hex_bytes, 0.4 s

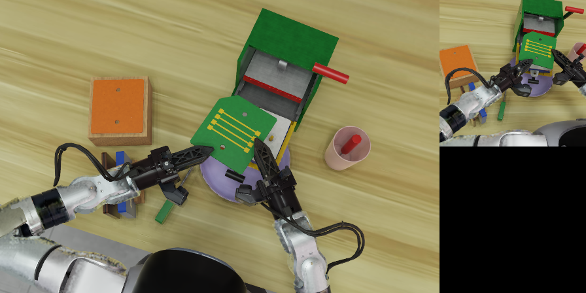R 67 762 210, -36 1 93, 0 100 -1, 3. L -21 763 199, 94 -1 35, -1 -100 0, 3. Camera 978, 0 97 26, 100 0 0

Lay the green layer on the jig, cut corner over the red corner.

80D7FD7FE7F781180FFFF8017F780180F8017FE9D3
